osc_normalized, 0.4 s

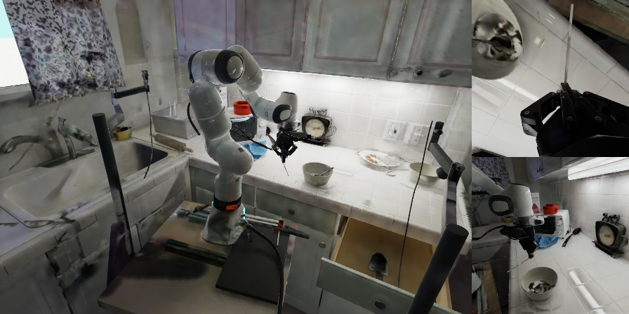R 335 -185 73, 2 0 -100, -35 94 0, 4. Camera -877 -304 676, 86 26 -44, 29 -96 0

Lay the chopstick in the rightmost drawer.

[-0.112, -0.138, 0.109, 0.000, 0.002, -0.079, 1.00]
